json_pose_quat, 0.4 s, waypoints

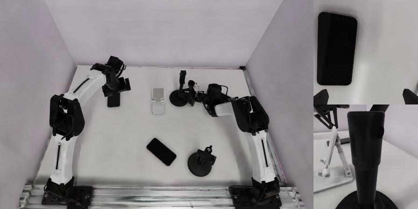R 522 -109 64, 38 92 -11, 92 -38 2, 17. L 501 226 97, 31 -10 -95, 22 -96 17, 94. Camera -103 34 888, 55 -1 -84, 0 -100 1
{"right": {"position": [0.522, -0.109, 0.064], "rotation": [0.364, -0.616, -0.420, -0.559], "gripper": 0.017}, "left": {"position": [0.501, 0.226, 0.097], "rotation": [0.069, 0.979, 0.121, 0.149], "gripper": 0.094}}

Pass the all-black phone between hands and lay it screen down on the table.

{"right": {"position": [0.520, -0.111, 0.048], "rotation": [0.369, -0.628, -0.414, -0.545], "gripper": 0.000}, "left": {"position": [0.503, 0.262, 0.062], "rotation": [0.008, 0.994, 0.070, 0.087]}}
